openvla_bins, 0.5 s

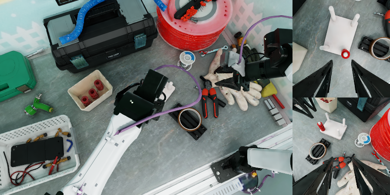R 253 -69 650, -67 9 74, 22 -92 31, 46. L 9 24 660, 12 -2 99, 93 34 -11, 44. Camera 753, 0 -32 -95

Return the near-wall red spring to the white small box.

128 128 128 128 128 128 125 135 138 145 129 127 122 124
